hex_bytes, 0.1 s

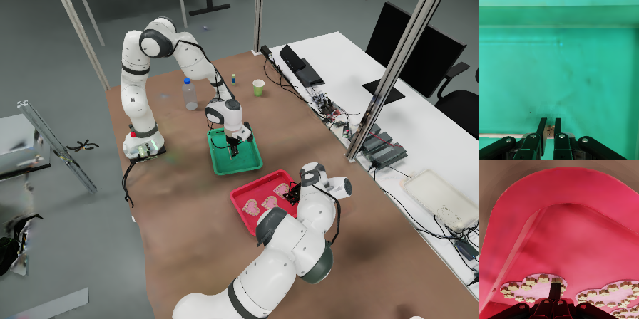R 226 1173 677, -56 76 32, -50 0 -87, 0. L -34 1170 941, 0 100 1, 23 1 -97, 12. Camera 1196, 0 79 61, 100 0 0

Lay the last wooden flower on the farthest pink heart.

800800800800800800FEA85C89A75D7F284B82AFFF
